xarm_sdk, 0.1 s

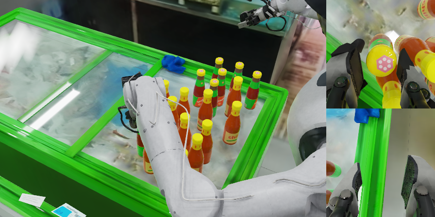R 448 -532 328, 81 8 -58, 11 -99 0, 48. L 554 105 250, 33 -38 -86, -75 -66 1, 35. Camera 124 732 998, 36 -64 -68, -87 -49 0
right.set_servo_cartesian([448.4, -531.5, 327.9, 179.9, -54.3, 6.1])
right.set_gripper_position(341)
left.set_servo_cartesian([554.4, 105.3, 249.5, 179.5, -30.5, -48.1])
left.set_gripper_position(246)

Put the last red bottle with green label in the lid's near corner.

right.set_servo_cartesian([448.4, -531.6, 328.1, 179.9, -54.3, 6.1])
right.set_gripper_position(344)
left.set_servo_cartesian([574.9, 86.0, 315.5, 179.7, -32.1, -48.6])
left.set_gripper_position(139)
